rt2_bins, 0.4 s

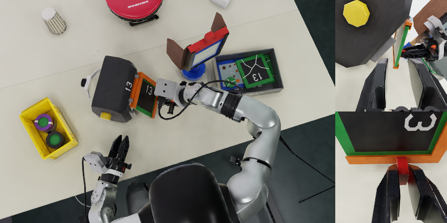R 332 -35 63, 31 59 -75, 88 -47 0, 10. L 234 110 113, 84 -53 -7, -37 -67 64, 23. Camera 81 20 955, 23 -7 -97, -28 -96 0

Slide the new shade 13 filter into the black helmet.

0 137 145 116 173 105 125 255 128 128 127 128 128 128 181
